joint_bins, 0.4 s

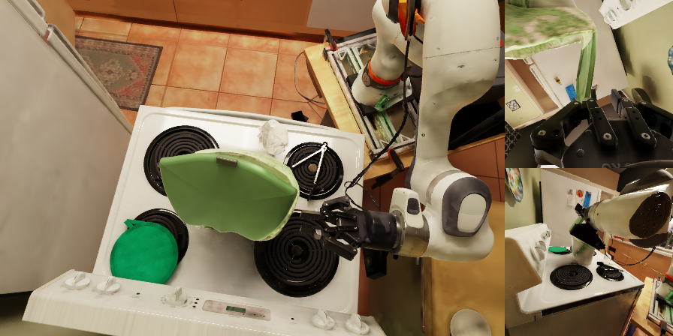R joints 16 19 55 -111 -103 75 147, 494 423 331, 91 -41 3, 36 83 42, 30. Camera 624 474 961, -9 -29 -95, -95 31 0

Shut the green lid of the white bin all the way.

97 105 139 143 180 182 74 64
